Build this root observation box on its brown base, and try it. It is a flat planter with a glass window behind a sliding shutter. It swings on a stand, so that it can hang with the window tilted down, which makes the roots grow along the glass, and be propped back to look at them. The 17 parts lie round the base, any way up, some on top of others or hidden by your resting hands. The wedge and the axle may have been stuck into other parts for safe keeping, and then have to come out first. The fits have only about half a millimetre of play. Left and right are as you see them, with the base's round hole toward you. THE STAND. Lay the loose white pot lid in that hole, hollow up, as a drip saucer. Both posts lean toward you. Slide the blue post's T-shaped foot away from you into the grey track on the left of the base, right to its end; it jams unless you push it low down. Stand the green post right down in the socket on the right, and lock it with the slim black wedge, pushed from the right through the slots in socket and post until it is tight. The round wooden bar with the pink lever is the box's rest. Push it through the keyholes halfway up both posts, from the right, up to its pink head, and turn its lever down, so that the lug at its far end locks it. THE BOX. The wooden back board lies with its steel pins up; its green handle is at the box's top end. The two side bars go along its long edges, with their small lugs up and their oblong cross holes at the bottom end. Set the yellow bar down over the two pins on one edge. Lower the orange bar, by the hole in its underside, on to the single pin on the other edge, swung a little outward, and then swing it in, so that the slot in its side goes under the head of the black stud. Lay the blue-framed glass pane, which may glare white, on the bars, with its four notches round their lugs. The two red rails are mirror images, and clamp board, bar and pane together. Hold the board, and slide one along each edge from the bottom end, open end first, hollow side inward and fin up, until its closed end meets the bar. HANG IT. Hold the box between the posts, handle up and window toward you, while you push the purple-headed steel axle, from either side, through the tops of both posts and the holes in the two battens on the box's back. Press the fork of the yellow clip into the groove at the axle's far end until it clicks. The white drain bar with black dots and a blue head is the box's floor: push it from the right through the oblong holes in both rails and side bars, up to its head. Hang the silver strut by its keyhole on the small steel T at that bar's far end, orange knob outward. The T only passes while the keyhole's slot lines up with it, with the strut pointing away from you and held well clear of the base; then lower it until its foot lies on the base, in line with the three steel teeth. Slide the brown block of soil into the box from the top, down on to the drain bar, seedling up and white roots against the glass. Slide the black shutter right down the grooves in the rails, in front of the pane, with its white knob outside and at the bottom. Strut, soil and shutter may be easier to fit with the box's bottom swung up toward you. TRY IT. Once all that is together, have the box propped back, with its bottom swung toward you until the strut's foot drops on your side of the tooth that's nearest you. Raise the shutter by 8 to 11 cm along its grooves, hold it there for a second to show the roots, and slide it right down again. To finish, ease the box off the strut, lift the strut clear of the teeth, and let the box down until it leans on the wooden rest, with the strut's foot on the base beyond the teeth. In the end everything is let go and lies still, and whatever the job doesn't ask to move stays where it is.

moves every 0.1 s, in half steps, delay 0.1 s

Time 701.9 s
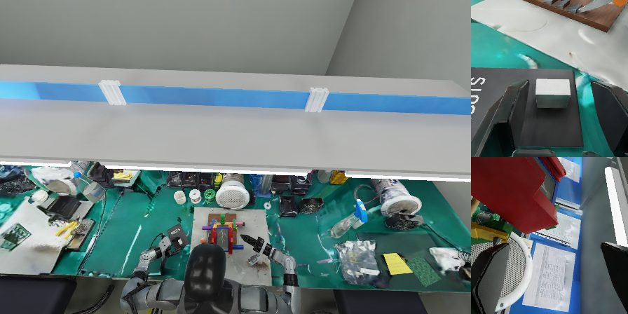C550 R512721319412502548485404475071e557721256 L436763322576540550556498417051e408719260

L489494507
L489494507
L489494509
L489494507
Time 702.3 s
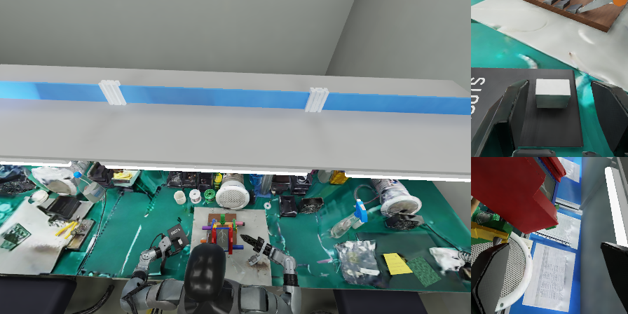C550 R512721319412502548485404475071e557721256 L436763322576540550556498417051e408719260

L489494507
L489494509
L489494507
L489494507
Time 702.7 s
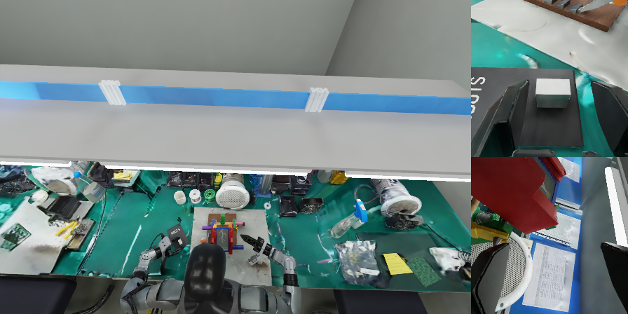C550 R512721319412502548485404475071e557721256 L436763322576540550556498417051e408719260

L491492507
L491494507
L491494507
L489494507
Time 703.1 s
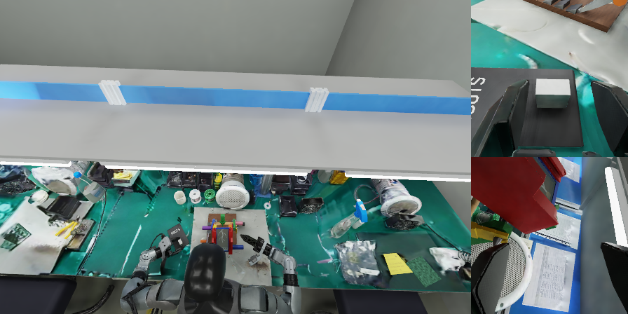C550 R512721319412502548485404475071e557721256 L436763322576540550556498417051e408719260

L489494509
L489494509
L489494507
L489494507
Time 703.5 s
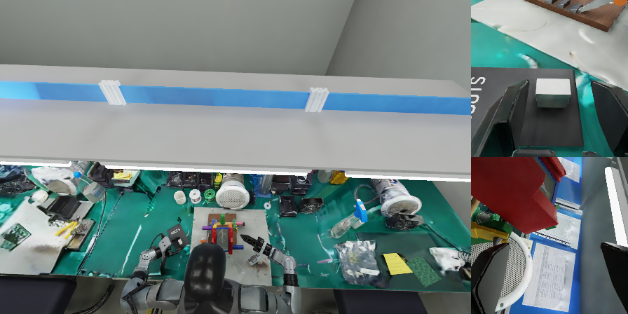C550 R512721319412502548485404475071e557721256 L436763322576540550556498417051e408719260

L491494507
L491494507
L491494509
L491492507
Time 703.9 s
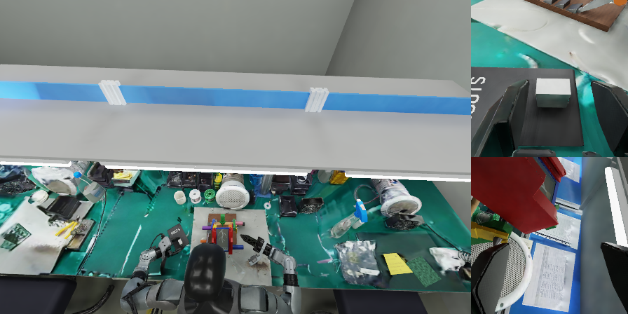C550 R512721319412502548485404475071e557721256 L436763322576540550556498417051e408719260

L491492507
L491492507
L489494509
L489494507
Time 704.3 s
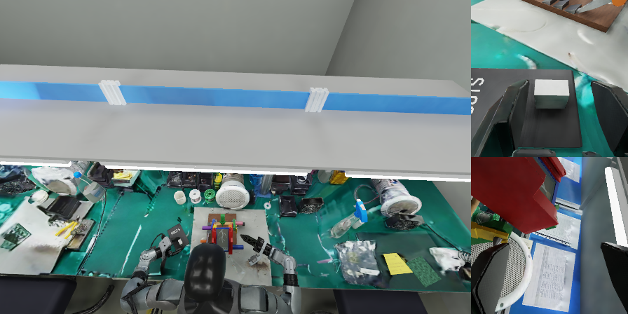C550 R512721319412502548485404475071e557721256 L436763321577540550556498417051e408719260

L489496507
L491496507
L491496507
L491494507
L493494507
L491494509
L489492511
L489492513
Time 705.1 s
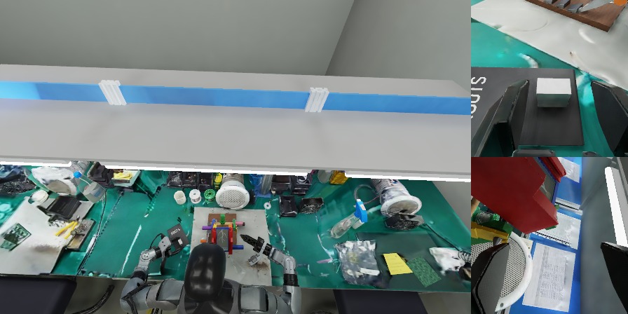C550 R512721319412502548485404475071e557721256 L436763322576541550556498417051e408719260

L487492515
L489492513
L489492511
L491492509
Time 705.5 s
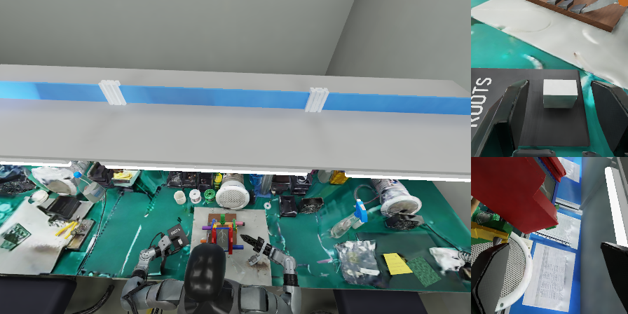C550 R512721319412502548485404475071e557721256 L435762323576541550556498417051e408719261

L491494509
L491492509
L493492509
L493492509
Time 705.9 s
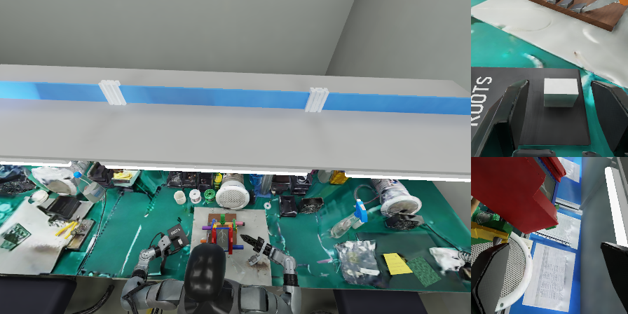C550 R512721319412502548485404475071e557721256 L435763323576541550556498417051e408719261

L493492509
L493492509
L493492509
L493492509
L493492509
L493492509
L495494506
L495494506
L495494506
L495494506
L494494505
L496496504
L496496504
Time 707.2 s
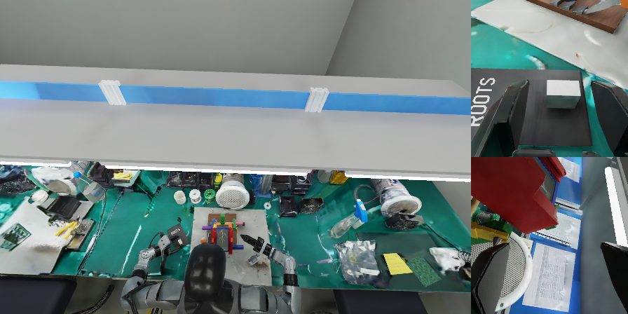C550 R512721319412502548485404475071e557721256 L434762323576541551557498418051e408719261

L496498502
L496498502
L496498502
L496498504
L496498504
L496498504
L498496502
L498496502
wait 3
L500500500
L502502498
L504504496
L504504496
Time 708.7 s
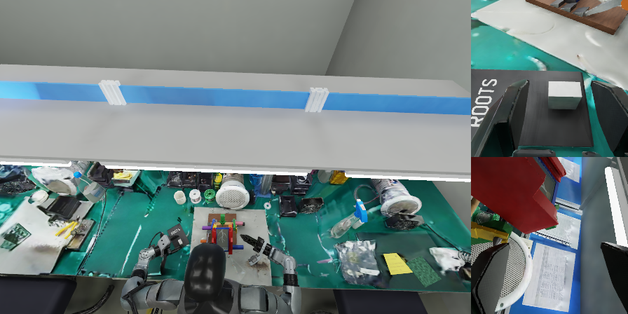C550 R512721319412502548485404475071e557721256 L434762323576540552557498418051e408719261

L502502498
L502502498
L502502498
L502502498
L502502498
hold
L500504498
L500504498
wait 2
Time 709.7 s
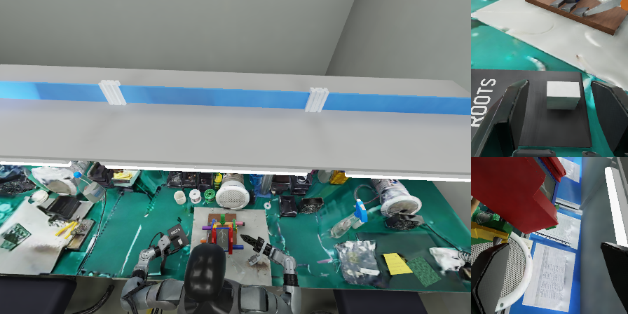C550 R512721319412502548485404475071e557721256 L435762323576540552557498418051e408719261

L502504498
L504504496
L504504496
L504502498
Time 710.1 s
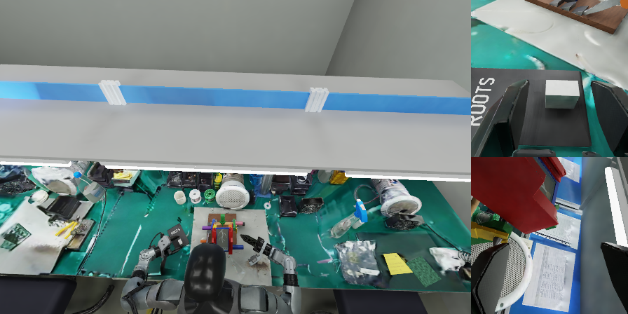C550 R512721319412502548485404475071e557721256 L435762323576540552557498418051e408719261

hold
hold
hold
hold
L500500500500500500460
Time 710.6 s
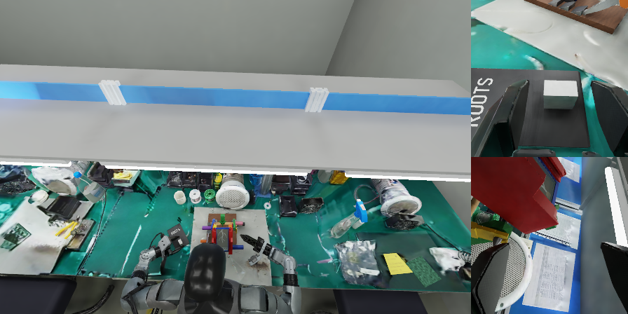C550 R512721319412502548485404475071e557721256 L435762323576540552557499418051e408719261

L500502498500500500460
L500500500500500500462
L500500498500500500475
L500502498500500500475
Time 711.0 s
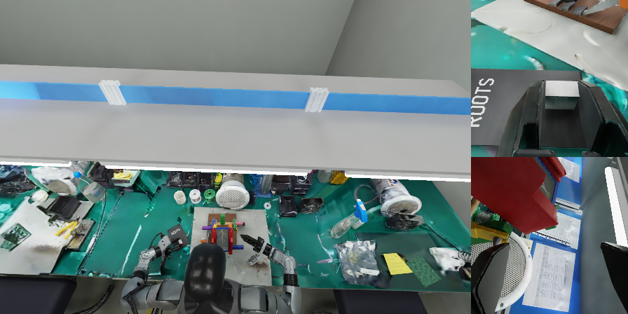C550 R512721319412502548485404475071e557721256 L435762323576540552557499418026e408718261

L500500498500500500475
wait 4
L500480500
L500460500
L502442502
L505432508504498496490
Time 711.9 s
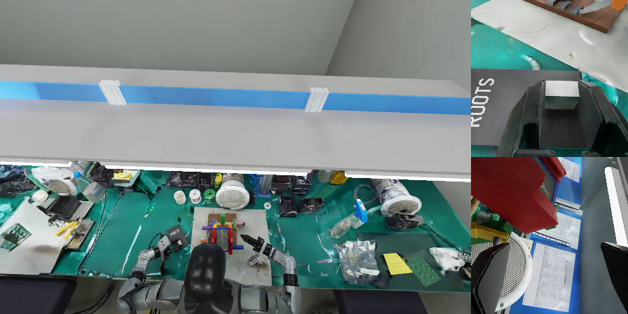C550 R512721319412502548485404475071e557721256 L435759321575542551556498417026e407715259

L517414531522500494490
L527396556542502494490
L542386563552506495490
L549382558552508497490
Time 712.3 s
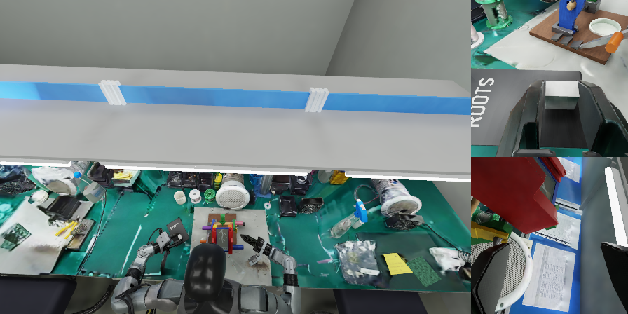C550 R512721319412502548485404475071e557721256 L438746326576534555556508418026e405709259

L562388545548510500490
L572390538546510500490
L581396527544512502490
L586402521543512504490
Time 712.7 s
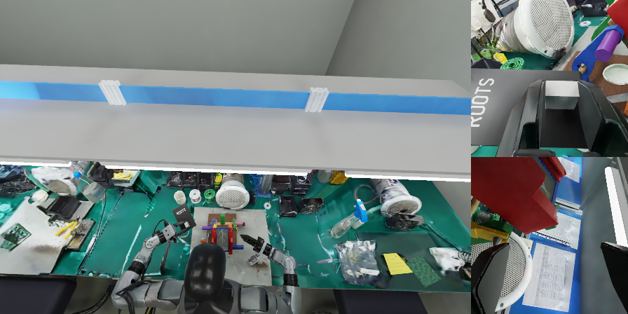C550 R512721319412502548485404475071e557721256 L449727334580518558551531420026e404708264

L591412510541514506490
L597420502541516508490
L601434489539518513490
L607444481540518517490
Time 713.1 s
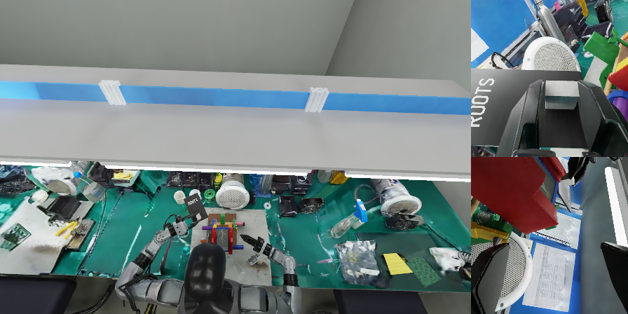C550 R512721319412502548485404475071e557721256 L465711337584507553542553426026e405708271

L608470467536522525490
L609490456535524533490
L590520454526526544490
L574538453519524553490
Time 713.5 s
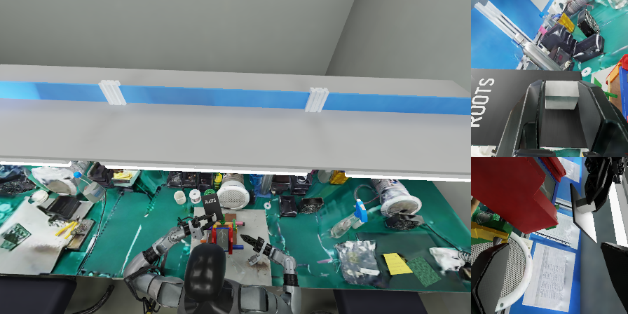C550 R512721319412502548485404475071e557721256 L484705331591509541522573436026e408709280

L540536472509514537490
L517520488504506518490
L502506500
L502496502
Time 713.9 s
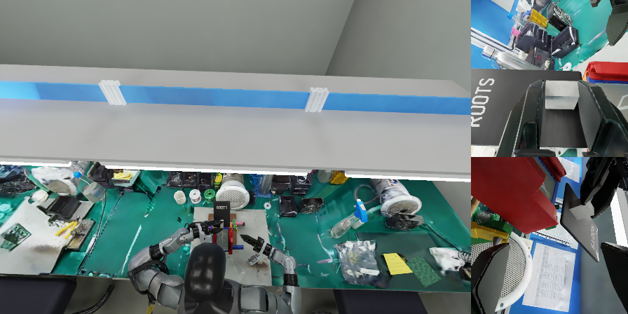C550 R512721319412502548485404475071e557721256 L491710326590525534502579438026e411708286

L502492502
L502492502
L502492502
L502492502
L502492502
L502492502
L502492502
L502492502
L500494502
L500496502
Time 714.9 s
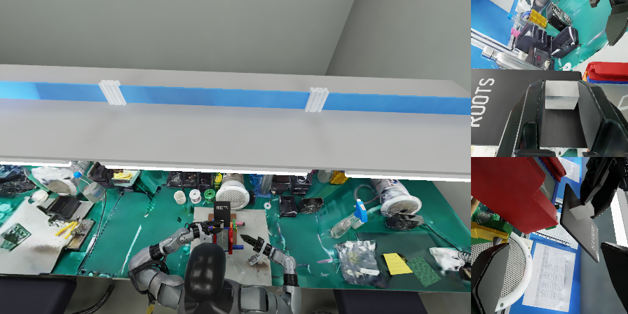C550 R512721319412502548485404475071e557721256 L491710326590526534501579438026e411708286

L500496500
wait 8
L502500498
L502502496
L502506496
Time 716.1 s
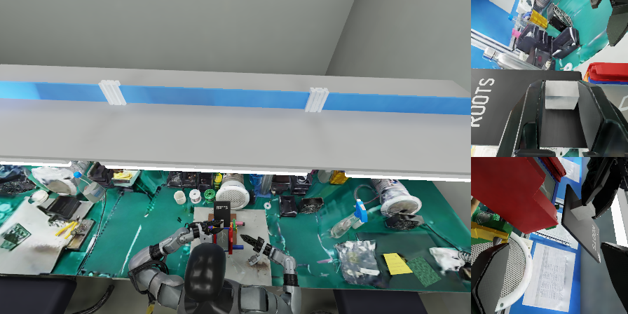C550 R512721319412502548485404475071e557721256 L492710326591525534501579439026e411708286

L500508498
L500510496502498500490
L500510496
L500506498
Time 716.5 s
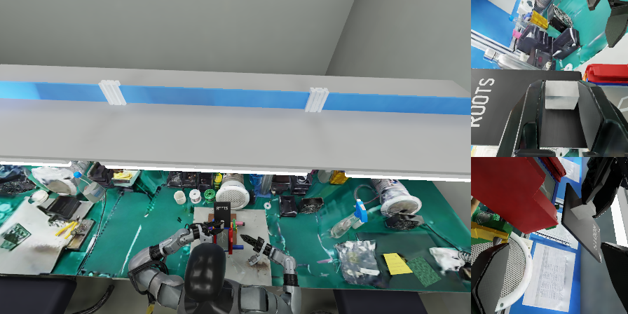C550 R512721319412502548485404475071e557721256 L492710325591524534501580440026e411708286

L500504500
L500504500
L500504500
L500506500
L498506502
L498506502
L498504502
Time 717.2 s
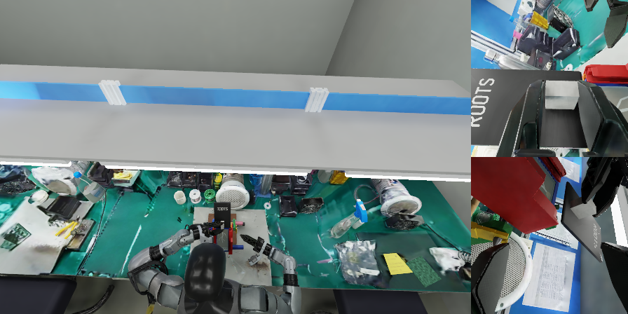C550 R512721319412502548485404475071e557721256 L492710325591524534501580441026e411708285

L498504502
L498506502
L498506502
L498504502
L498504502
L498504502
L498504502
L498504502
L498504502
L500504502
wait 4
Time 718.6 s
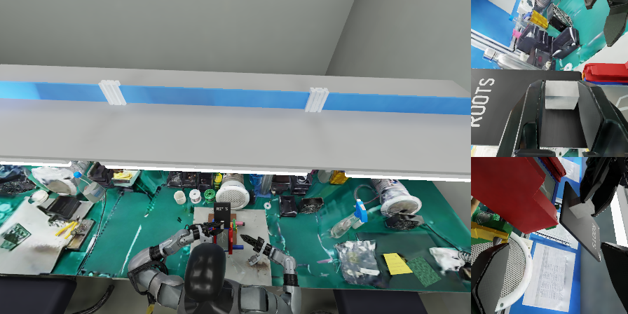C550 R512721319412502548485404475071e557721256 L492711325591524535501580440026e410708285

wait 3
L500500498
L500502498
L500504496
L499506494
L501506492
L501506494
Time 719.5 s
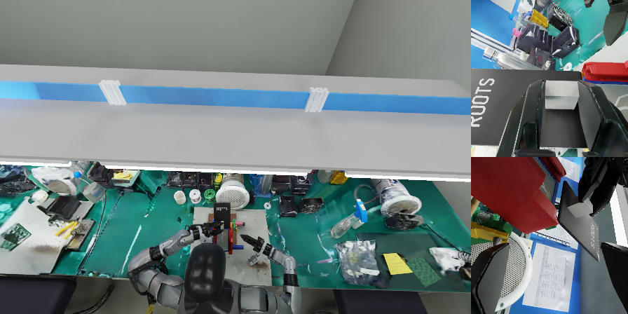C550 R512721319412502548485404475071e557721256 L492712325590524535502580440026e410709285

L499506494
L499506494
L499506492
L501508492
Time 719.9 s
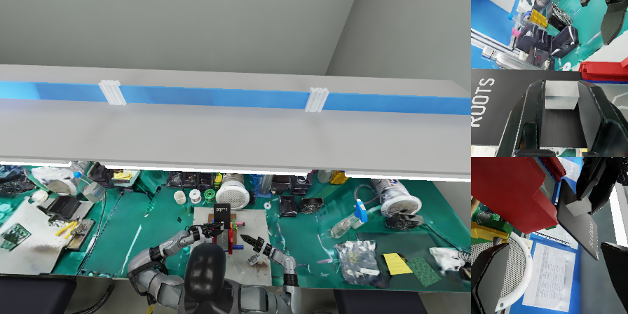C550 R512721319412502548485404475071e557721256 L492712324590524535502580440026e410709285

L501508490
L501508490
L501508490
L499506494
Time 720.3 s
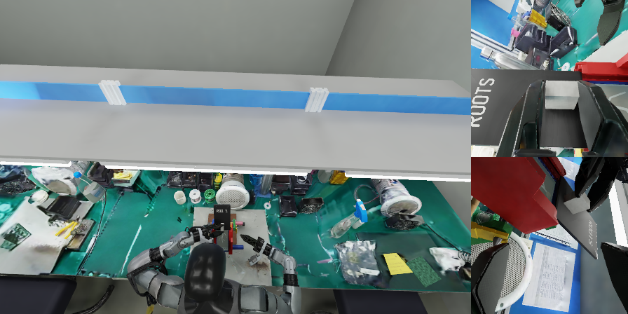C550 R512721319412502548485404475071e557721256 L492714323590524535502580440026e410709284

L501506494
L501506492
L501508492
L499510490
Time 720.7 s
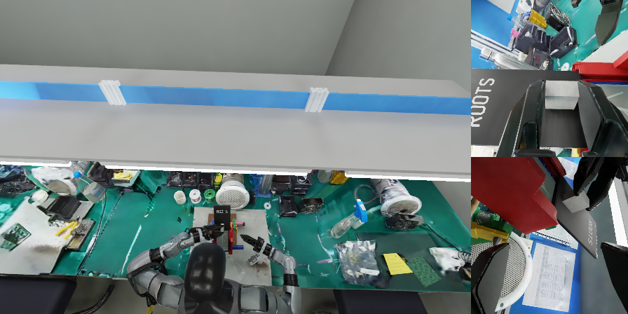C550 R512721319412502548485404475071e557721256 L492714323590524535502580441026e410709283

L499510492
L499508492
L499506494
L500504496
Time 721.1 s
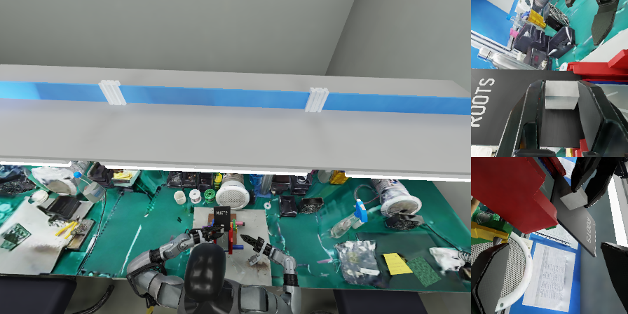C550 R512721319412502548485404475071e557721256 L492715322590524535502580441026e410710283

L500502496
L500504496
L500504496
L500504496
L500502496
L500502496
L500502496
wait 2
L501512492
L501522484496502500490
L501522484
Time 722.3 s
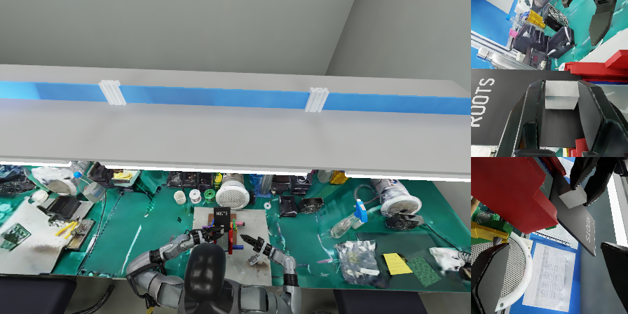C550 R512721319412502548485404475071e557721256 L492716321590524535502580440026e410710282

L500522482
L500524482
L501520484
L501520484
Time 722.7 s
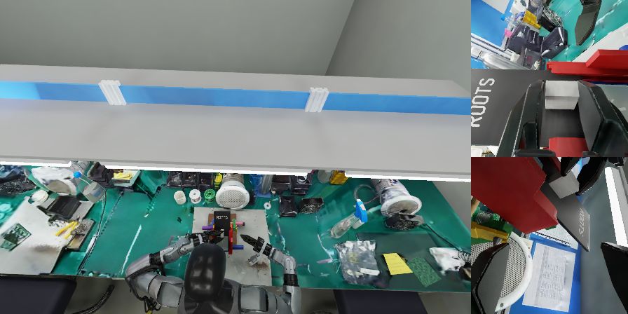C550 R512721319412502548485404475071e557721256 L492720318591524534502579439026e409711280

L500522482
L501520486
L501520484
L500524482
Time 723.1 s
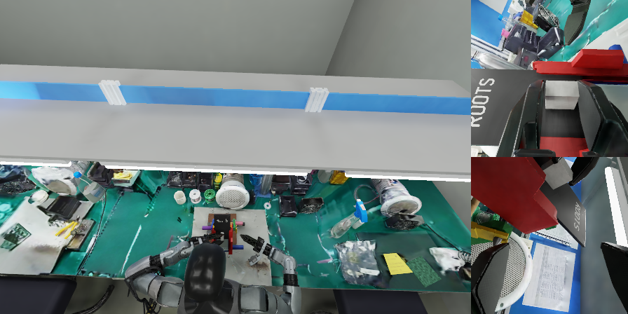C550 R512721319412502548485404475071e557721256 L492723316591524534502580440026e409712278

L501522484
L501520484
L500524482
L500524482
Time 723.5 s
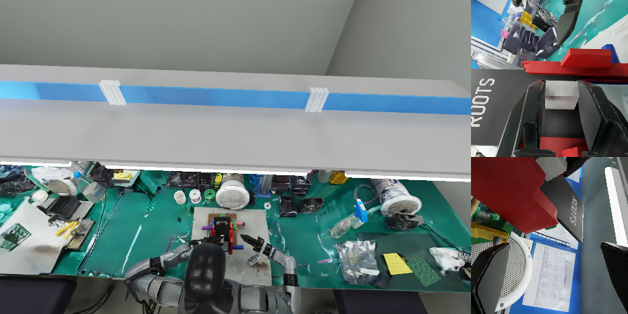C550 R512721319412502548485404475071e557721256 L492726314591523535503581441026e408713277

L500530480494500503490
L500536476492502505490
L500536476492502505490
L500540474491502507490
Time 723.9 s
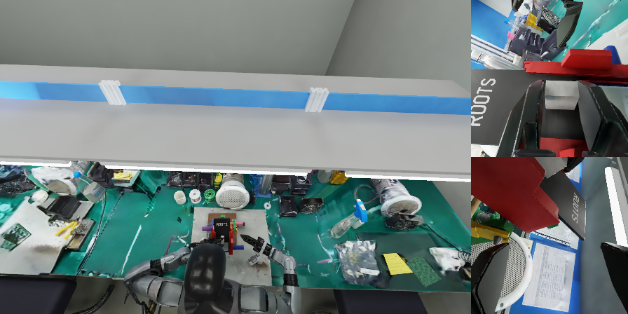C550 R512721319412502548485404475071e557721256 L492726313591519537505583444026e408714275

L498544474489502509490
L501522484
L501518486
L501516486
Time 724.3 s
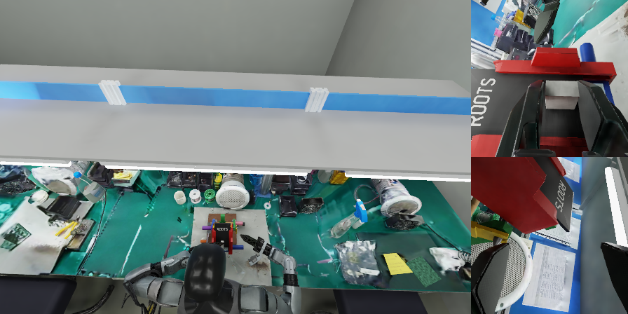C550 R512721319412502548485404475071e557721256 L492733309590524535501580440026e408715274

L501516488
L501516488
L501514488
L501514490
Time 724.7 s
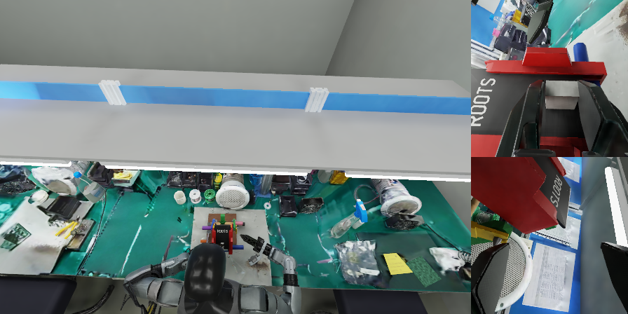C550 R512721319412502548485404475071e557721256 L492734308590525535501580440026e408715273

L501512490
L501512490
L499512490
L499510492
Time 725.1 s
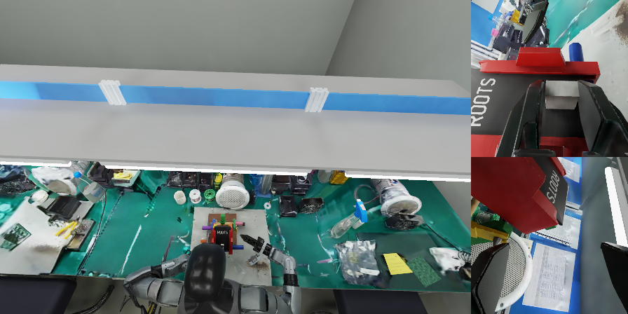C550 R512721319412502548485404475071e557721256 L492736307590525535501580440026e408716272

L501510492
L501512490
L501512490
L499512490
